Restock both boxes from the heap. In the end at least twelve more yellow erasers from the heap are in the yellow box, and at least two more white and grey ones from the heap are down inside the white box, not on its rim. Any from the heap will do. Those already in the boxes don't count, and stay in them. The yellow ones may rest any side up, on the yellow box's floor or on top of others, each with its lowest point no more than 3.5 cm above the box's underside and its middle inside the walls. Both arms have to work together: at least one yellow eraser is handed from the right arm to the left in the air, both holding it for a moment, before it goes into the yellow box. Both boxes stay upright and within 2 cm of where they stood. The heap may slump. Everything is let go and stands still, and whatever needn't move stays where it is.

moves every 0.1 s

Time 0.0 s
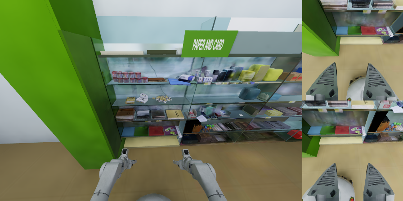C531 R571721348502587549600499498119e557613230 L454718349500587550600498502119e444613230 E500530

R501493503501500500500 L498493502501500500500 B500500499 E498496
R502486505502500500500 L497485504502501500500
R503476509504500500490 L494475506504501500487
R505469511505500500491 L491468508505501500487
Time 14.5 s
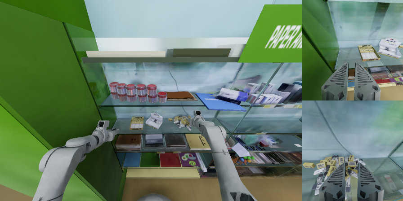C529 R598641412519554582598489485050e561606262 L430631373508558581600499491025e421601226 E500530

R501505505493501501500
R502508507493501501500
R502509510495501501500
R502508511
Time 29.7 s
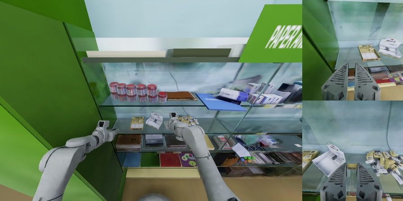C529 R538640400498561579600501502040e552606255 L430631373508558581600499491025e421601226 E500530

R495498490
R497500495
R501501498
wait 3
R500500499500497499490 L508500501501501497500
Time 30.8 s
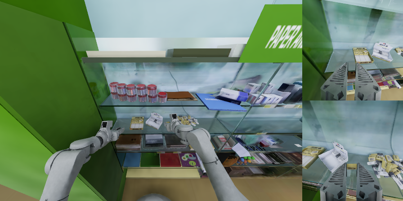C529 R536639398487557581598496518040e564607252 L441631376518552583598487487030e426602225 E500530

R499495499508478494490 L556500510504507483505
R501495498509477493490 L560498511503509481505
R501496497509476494490 L561495512503510480500
R502497497509476494490 L562493513501511480500
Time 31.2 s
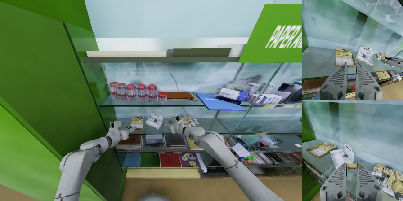C529 R532636397463549579586486549040e589603249 L465631380541541581589463474036e431604228 E500530

R505496499510477494490 L562493513499513480500
R506494500511478495490 L558492513498515481500
R506494500511478496490 L554493512497516483500
R505494500512478497490 L547492512495518485500
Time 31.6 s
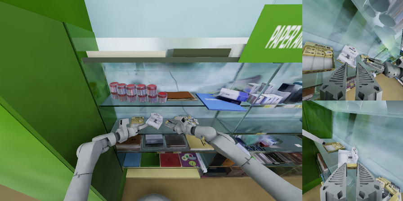C529 R531634395441541570566473571040e603596251 L488629384567530568568440458036e430605244 E500530

R503492501513477498490 L543491511495520487500
R501492500512477499490 L536491511495520489500
R502489502512479499490 L532491510494521491500
R502488504511482500490 L530491511494520492500
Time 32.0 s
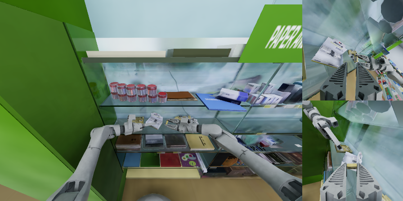C529 R531633393422532554541461583040e603594262 L506628386588522541543426447036e423598268 E500530

R501488504510485501490 L528490513494519493500
R500490505508489501490 L530492515496514495500
R499491504506492501490 L530494517498509497500
R499493503504495501490 L528496512499505498500e510479533
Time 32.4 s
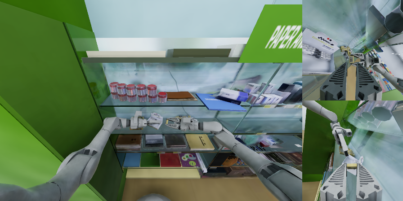C529 R530631393415528544529454584040e598593273 L517627390596518523528421446036e423587290 E500530

R500494503 L522498509e507487518
R500496502 L508499507
R499497500 L503499503
R499497500 L501498501
